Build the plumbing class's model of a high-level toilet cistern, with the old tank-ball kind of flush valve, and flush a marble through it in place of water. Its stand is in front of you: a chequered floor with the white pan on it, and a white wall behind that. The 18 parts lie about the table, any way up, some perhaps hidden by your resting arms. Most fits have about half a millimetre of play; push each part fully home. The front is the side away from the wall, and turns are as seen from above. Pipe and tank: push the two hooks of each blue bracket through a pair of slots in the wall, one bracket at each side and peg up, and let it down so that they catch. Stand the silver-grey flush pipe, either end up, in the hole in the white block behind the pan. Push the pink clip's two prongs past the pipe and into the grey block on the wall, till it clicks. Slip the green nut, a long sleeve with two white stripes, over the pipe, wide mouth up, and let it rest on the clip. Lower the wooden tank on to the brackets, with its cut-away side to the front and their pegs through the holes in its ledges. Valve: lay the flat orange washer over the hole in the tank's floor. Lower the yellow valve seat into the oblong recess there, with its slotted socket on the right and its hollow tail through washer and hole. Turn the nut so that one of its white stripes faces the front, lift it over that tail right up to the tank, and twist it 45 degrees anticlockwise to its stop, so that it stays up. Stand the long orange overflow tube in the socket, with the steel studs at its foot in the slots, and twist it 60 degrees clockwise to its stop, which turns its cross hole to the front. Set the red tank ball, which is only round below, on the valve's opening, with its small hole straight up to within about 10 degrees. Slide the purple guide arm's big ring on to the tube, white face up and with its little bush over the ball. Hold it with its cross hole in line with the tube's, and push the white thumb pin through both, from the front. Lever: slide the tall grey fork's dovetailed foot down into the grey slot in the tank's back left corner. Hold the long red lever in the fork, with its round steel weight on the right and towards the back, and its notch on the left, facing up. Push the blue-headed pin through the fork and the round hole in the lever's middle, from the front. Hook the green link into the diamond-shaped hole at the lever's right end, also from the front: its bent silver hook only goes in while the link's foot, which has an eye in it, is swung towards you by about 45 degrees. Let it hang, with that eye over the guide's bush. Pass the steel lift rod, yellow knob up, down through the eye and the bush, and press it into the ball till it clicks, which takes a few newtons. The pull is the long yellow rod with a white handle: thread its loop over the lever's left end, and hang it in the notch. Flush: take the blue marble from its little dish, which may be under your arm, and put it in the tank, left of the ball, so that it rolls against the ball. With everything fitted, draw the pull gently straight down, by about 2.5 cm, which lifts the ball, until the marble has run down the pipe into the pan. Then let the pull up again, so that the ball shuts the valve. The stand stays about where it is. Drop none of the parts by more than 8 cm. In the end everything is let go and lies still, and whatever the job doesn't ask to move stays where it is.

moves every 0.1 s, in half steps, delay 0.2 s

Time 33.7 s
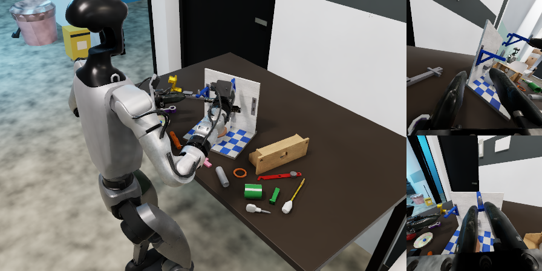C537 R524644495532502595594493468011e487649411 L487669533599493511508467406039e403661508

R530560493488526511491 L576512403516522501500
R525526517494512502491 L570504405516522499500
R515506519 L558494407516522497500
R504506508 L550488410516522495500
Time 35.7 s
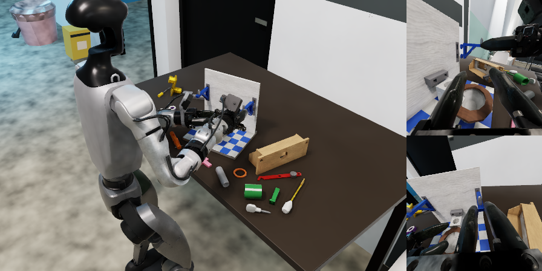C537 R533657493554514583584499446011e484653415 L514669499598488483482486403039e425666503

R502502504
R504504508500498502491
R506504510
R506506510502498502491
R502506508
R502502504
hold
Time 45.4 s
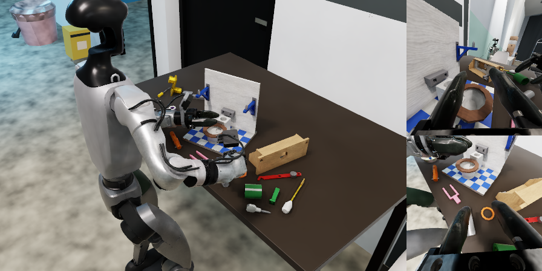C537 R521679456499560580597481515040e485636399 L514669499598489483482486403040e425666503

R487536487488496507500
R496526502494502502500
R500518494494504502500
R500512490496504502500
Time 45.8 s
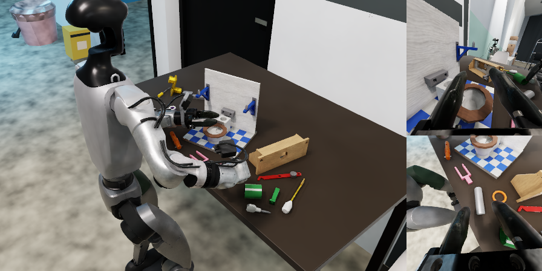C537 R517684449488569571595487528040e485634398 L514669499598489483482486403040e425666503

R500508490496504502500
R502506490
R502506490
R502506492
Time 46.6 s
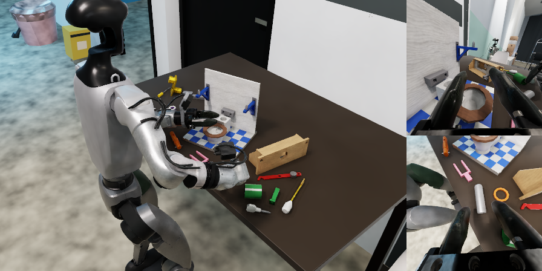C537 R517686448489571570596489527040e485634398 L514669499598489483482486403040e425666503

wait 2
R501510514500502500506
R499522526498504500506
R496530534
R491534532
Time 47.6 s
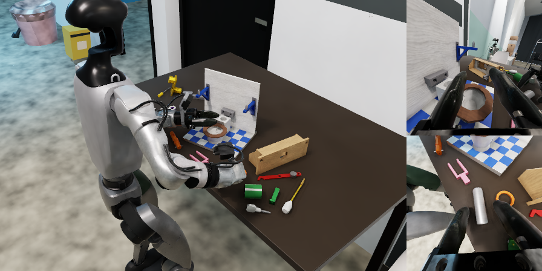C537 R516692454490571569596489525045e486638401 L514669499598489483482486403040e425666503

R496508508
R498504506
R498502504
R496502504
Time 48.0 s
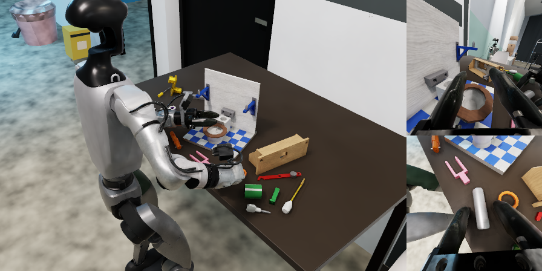C537 R516694456490572569596489524045e486640402 L514669499598489483482486403040e425666503

R496502504
R498502504
R498500504
hold
hold
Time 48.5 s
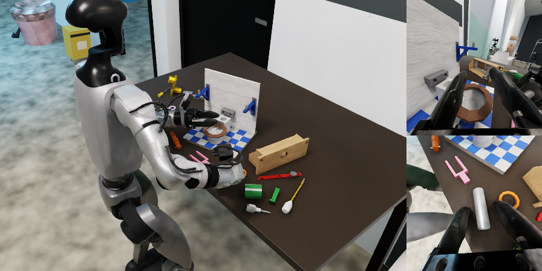C537 R516694456490572569596489525045e486640402 L514669499598489483482486403040e425666503

R498500500502498500460
R498500500502498500460
R500500500500500500470
R502500500500500500480
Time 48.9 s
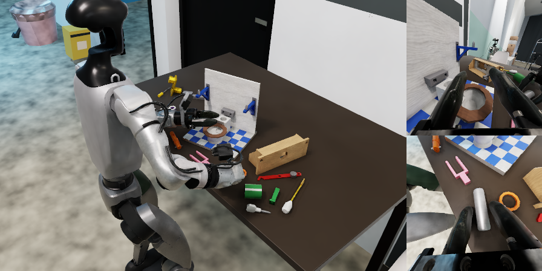C537 R516694456490572569596489525026e486640403 L514669499598489483482486403040e425666503

R500500500500500500480
R502500500500500500480
hold
hold
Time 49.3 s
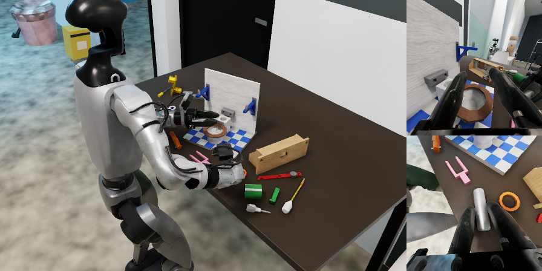C537 R516694456490571569596489525022e486640403 L514669499598489483482486403040e425666503

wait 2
R500488500 L489500488516506497500
R500476500 L481502479530514495500
R500450500 L462502456554526490500
R504430502 L447508444566534489500
R503438514501490488490 L425498437567536485500
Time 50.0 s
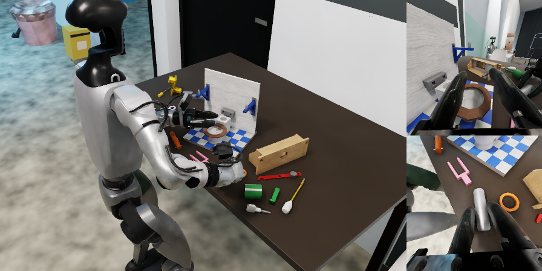C537 R515692456489572569596490526021e486639402 L512669497597489477476498403040e423666505

R501456528501478476490 L411490438563532485500
R504466542500460456490 L424466491524502493500
R508464552499448442490 L446446542486472501500
R509462560497440436490 L470466593455454516500
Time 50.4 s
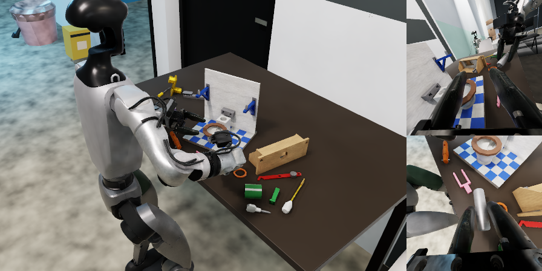C537 R516683459490573568592481534021e488634400 L499670489590497456460535415040e414663510

R511462560497440434490 L483492617441454527500
R513462563497442434490 L493540620436466539500
R513462565499442434490 L497572616434478547500
R513464569497444434490 L502582600444494547500
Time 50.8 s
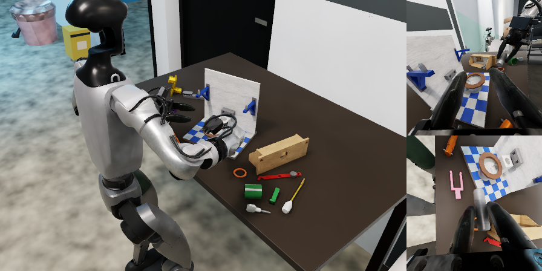C537 R518676470495576565561451563021e493633405 L493666502597499478478510403040e404661510

R513466569495444434490 L506574588456502542500
R515470571491446432490 L503554566469504531500
R515472571489448432490 L500540552479502523500
R515478571485450433490 L495522532489500513500
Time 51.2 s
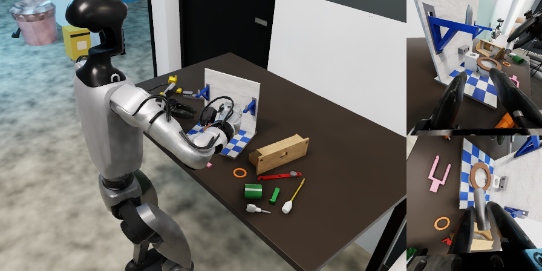C537 R521668483503577564511436576021e500632414 L495678518596517478482476405040e408659515

R513480571483450431490 L495510522494498506500
R509488570479452431490 L495504514
R507492570479454431490 L497500514
R503500568477454431490 L497498514
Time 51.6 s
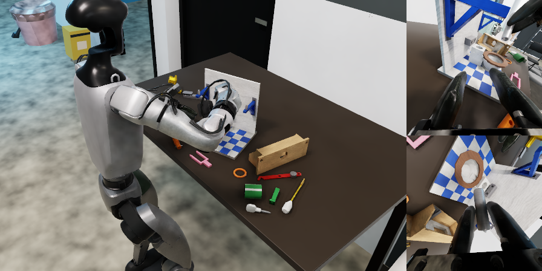C537 R523663497515578560460449576022e505630427 L495682521594522475483468407040e411658517

R499506566475454429490 L499496512
R494512554477460439490 L498498510
R492516544480466449490 L498500506
R499526526489480468490
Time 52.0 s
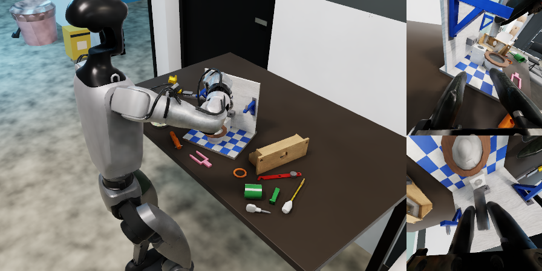C537 R521663510528578556424482563022e507627440 L495682522594522475484467407040e411658518

R503532514495492484490
R508518506502500494490
R504502508
R502492508
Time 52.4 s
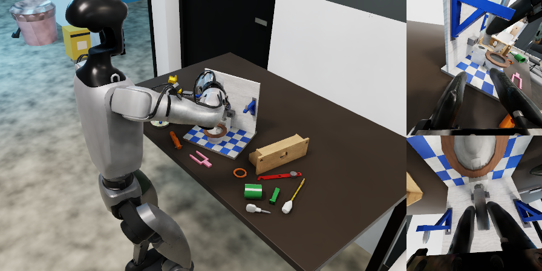C537 R520669513535577553416501554022e506627446 L494682523594523476484467407040e410658518

R502490508
R502490508
R502492506
R502492506
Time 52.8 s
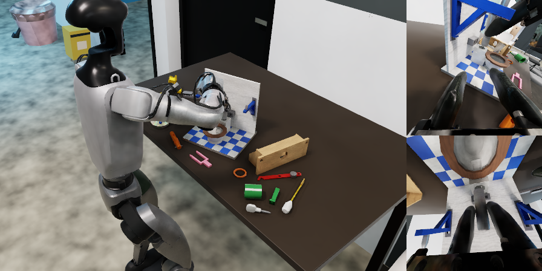C537 R521670514535577554416501554022e506628446 L494682523594523476484467407040e410658518

R500494504
R500496502
hold
hold
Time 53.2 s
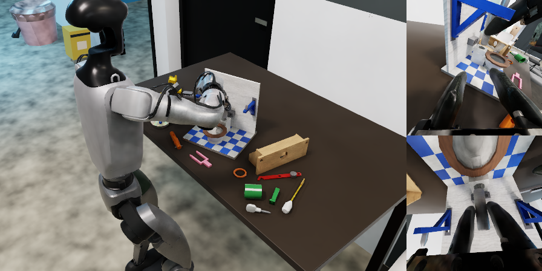C537 R521669514535576554416501554022e506628446 L494682523594522476484467407040e410658518

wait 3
R500504500502500498490
R498508502504498498490
R498514500506498498490
R498518498506498496490
R498514498
R502508498
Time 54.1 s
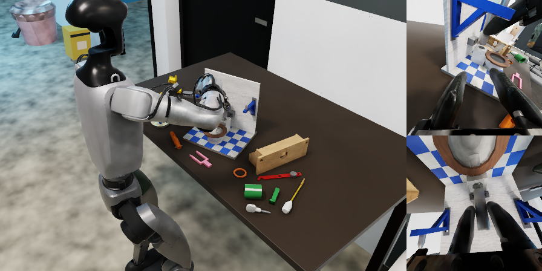C537 R520670515536574557415500553022e505629446 L494682523594522476484467407040e410658518

R502506496
R500506496
R500506496
R500506494
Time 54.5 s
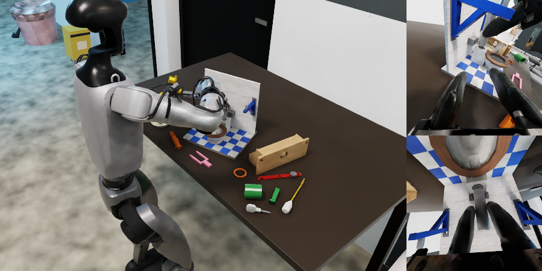C537 R520670515537572559415500553022e505630445 L494682523594522476484467407040e410658518

R500506496
R500504496
R502502498
hold
hold
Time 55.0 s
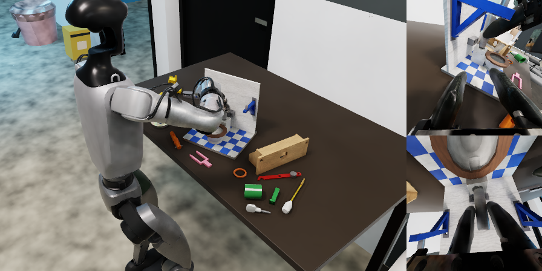C537 R520671515537573558415501553022e505630445 L494682523594522476484467407040e410658518

hold
R502502498504502500490
hold
R500500500508500500490
R498498500510498498490
R498504500508500498490
R498508502
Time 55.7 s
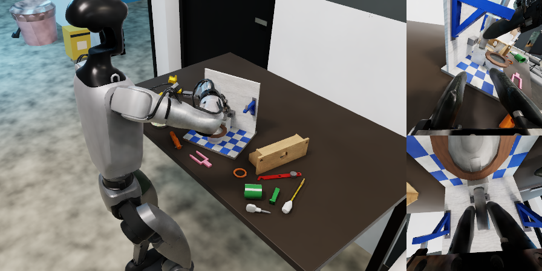C537 R521672514537571560415500553022e505631444 L494682523594522476484467407040e410658518

R498512502
R498516500
R500500500
R500500500
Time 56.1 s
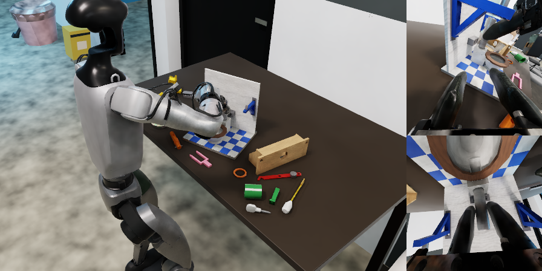C537 R520672515538569562415499553022e505632442 L494682523594522476484467407040e410658518

hold
hold
hold
R500500498
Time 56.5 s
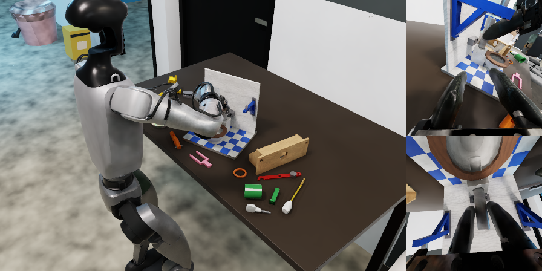C537 R521672515538569562415499553022e505632442 L494682523594522476484467407040e410658518

R500498496
R500502496
R498506498
R498510498
R498512500
R498514500
R500516498
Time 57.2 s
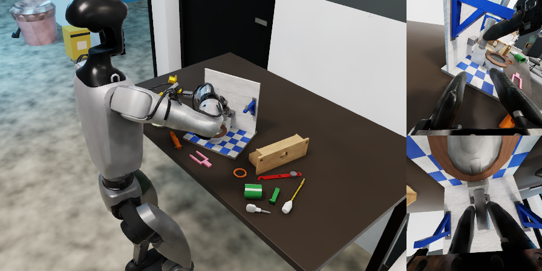C537 R520672514538569562415499553022e505633442 L494682523594522476484467407040e410658518

R500514498
R498514500
R498510500
R498508500
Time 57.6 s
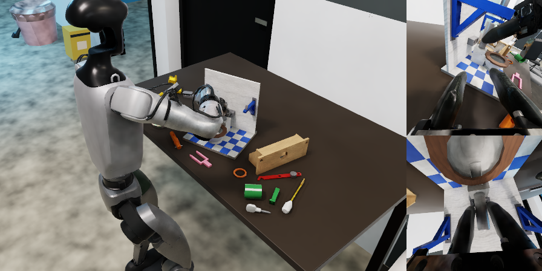C537 R520674514537569562415498553022e505633442 L494682523594522476484467407040e410658518

R498504500
R498504500
R498504498
R498504500
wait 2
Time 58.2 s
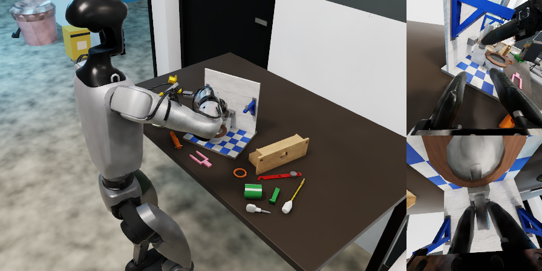C537 R520675514537569562415498553022e504634442 L494682523594522476484467407040e410658518

hold
R498502498500500498530
R498502498500500498530
R498500500500498500523
R500496502500500500506
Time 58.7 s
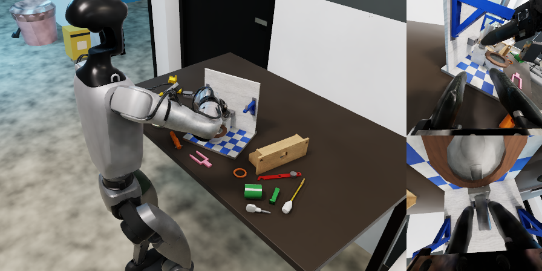C537 R520676514538569562415499553036e504634442 L494682523594522476484467407040e410658518

hold
hold
hold
hold
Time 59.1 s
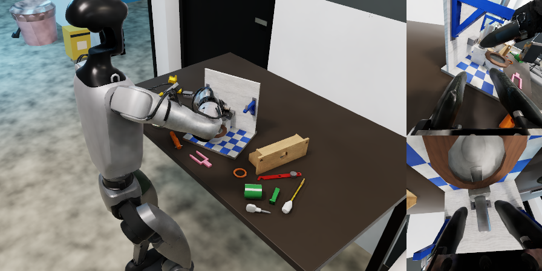C537 R520676514538569562415499553051e504634442 L494682523594522476484467407040e410658518

hold
R496492494
R491484486
R485476481
R485476475
R483476473
R481474473
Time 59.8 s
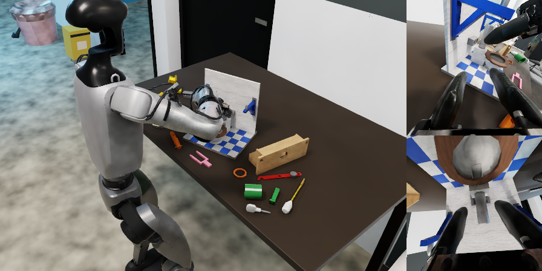C537 R519672512539568562415500553051e505633440 L494682523594522476484467407040e410658518

R485480479503510516500
R489486482505522528500
R493492476508538550500
R493492468509550562500
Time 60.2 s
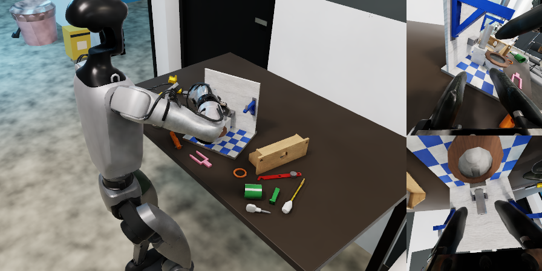C537 R517668508538570561417496556051e506632436 L494682523594522476484467407040e410658518

R490498460507554572500
R488504456503554574500
R486512449499554576500
R484516447495554576500
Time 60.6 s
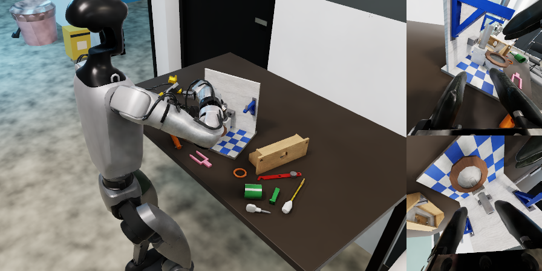C537 R515668502528580554443469576051e505634433 L494682523594522476484467407040e410658518

R483522441491554576500
R481524441491552576500
R479528439489550577500
R477528441489550577500
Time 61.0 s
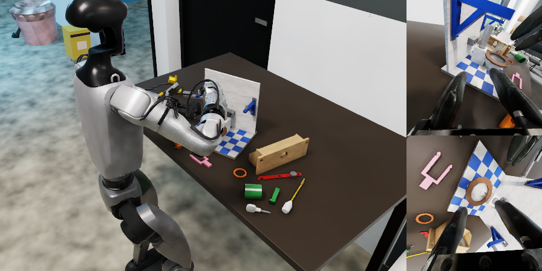C537 R512671492506589545488456589051e503637427 L494682523594522476484467407040e410658518

R477530443489550577500
R479530443489550577500
R482532445489550577500e488498466
R486534447491552576500e489498468
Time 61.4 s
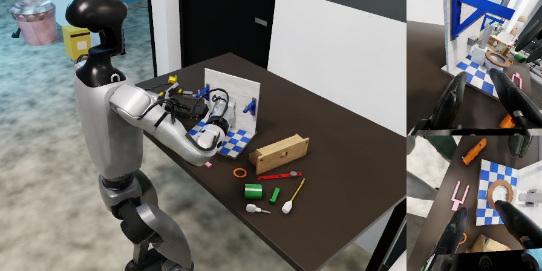C537 R508677482478589541534468588051e500639421 L494682523594522476484467407040e410658518

R488534454495548568500
R488534462497542558500
R487530487500526534500
R482530509501512516500
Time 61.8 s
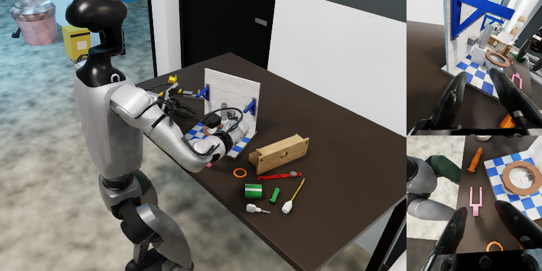C537 R506683473456576547567494574051e498640417 L494682523594522476484467407040e410658518

R484520511500504506500
R490516498
R494508494
R494508494
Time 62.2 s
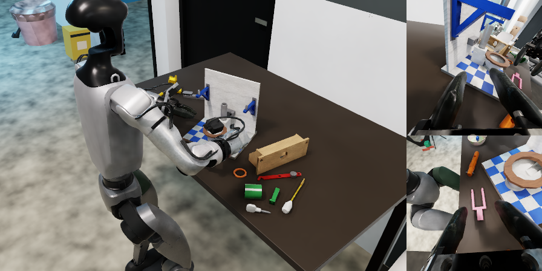C537 R504686474452571551573500568051e496643417 L494682523594522476484467407040e410658518

R494508494
R494506492
R496504494
R498502496
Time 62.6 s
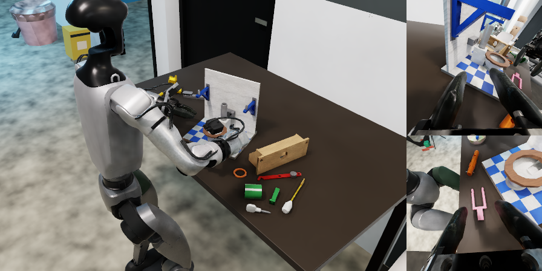C537 R503687474452571551574501568051e496643417 L494682523594522476484467407040e410658518

hold
hold
R492512508500502500508
R485522517500504500508
R481530521500504500505
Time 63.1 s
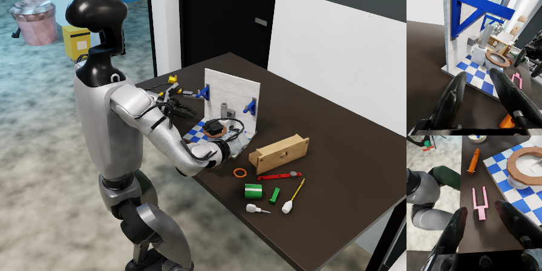C537 R503687474452571551574502567052e496643417 L494682523594522476484467407040e410658518

R479532523
R483530521
R485528517
R490520510
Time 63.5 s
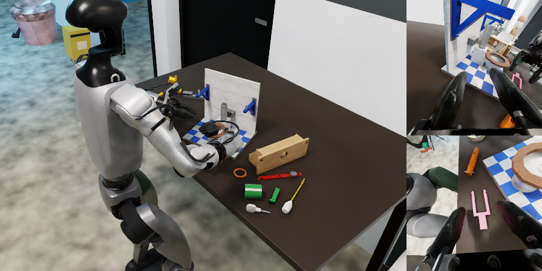C537 R500692477453571552575502566059e494646419 L494682523594522476484467407040e410658518

R492512508
R496506506
R496502506
R498502504
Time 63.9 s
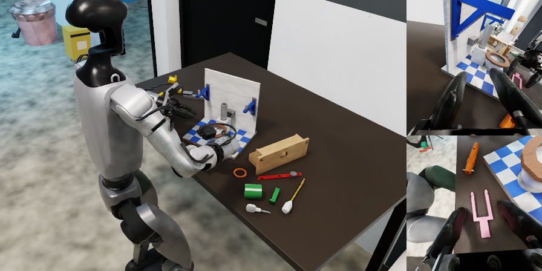C537 R498695479453571552576502565059e494647420 L494682523594522476484467407040e410658518

R498500504
R498500504
R498500504
hold
hold
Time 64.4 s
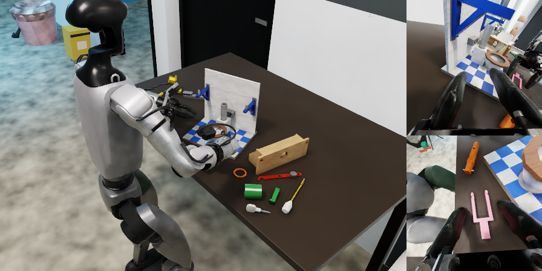C537 R498695479453571552576502566059e493647421 L494682523594522476484467407040e410658518

R498500502500500500460
R498500500500500500460
R500500500500500500460
R500500500500500500468
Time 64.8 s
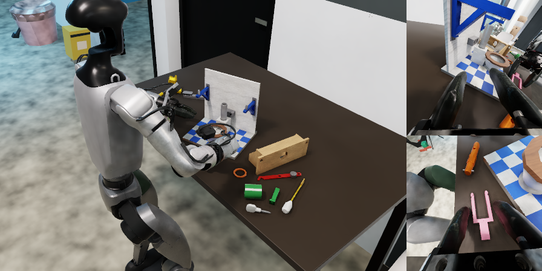C537 R498695479453571552575502566040e494647421 L494682523594522476484467407040e410658518

R500500500500500500468
R500500500500500500468
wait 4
R500488500
R500476500
R500450500
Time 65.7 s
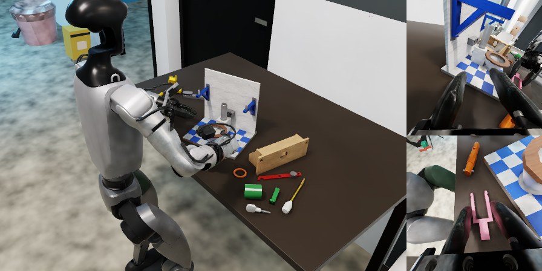C537 R498695479453571552575502566034e494647420 L494682523594522476484467407040e410658518

R502430500
R522428501496512504490
R544436504492524506490
R563426517495542514490
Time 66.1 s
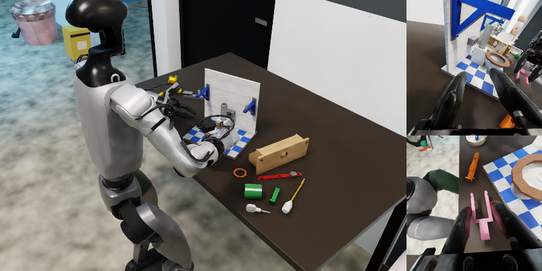C537 R498689479454572552575501566034e495645418 L494682523594522476484467407040e410658518

R569414525497556522490
R556414536503564530490
R542420540507568532490
R522444539505566530490
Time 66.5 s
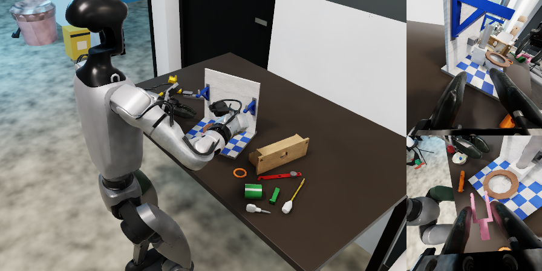C537 R508674483461570560589510545034e499640419 L494682523594522476484467407040e410658518

R510462536501564530490
R497494520493562524490
R488520507485562521490
R492530502486560505490
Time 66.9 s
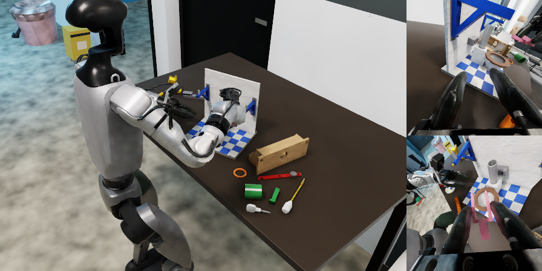C537 R512666491477563574596526507034e498643423 L494682523594522476484467407040e410658518

R502530502490558492490
R518522505495556478490
R532512509497554472490
R525520513487546471490e450528542
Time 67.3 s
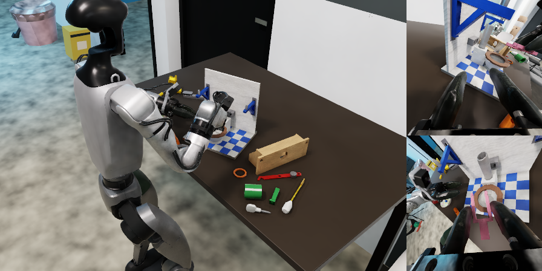C537 R508671494500566575591530473034e489654431 L494682523594522476484467407040e410658518

R513534515477540471490
R495536528477518475490
R490528540481502477490
R504516542487496485490
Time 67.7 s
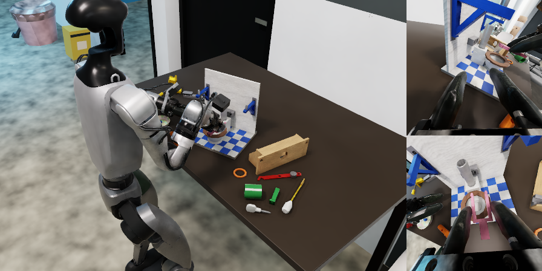C537 R512675497531569565584513447034e480659439 L494682523594522476484467407040e410658518

R510506546494496492490
R507502530
R499504514
R494502504
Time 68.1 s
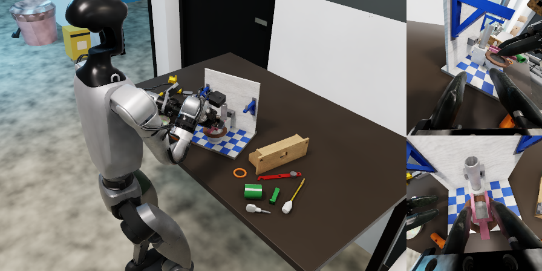C537 R514678504536571561585502447034e480658443 L494682523594522476484467407040e410658518

R494500506
R494500504
R494500504
R494500504
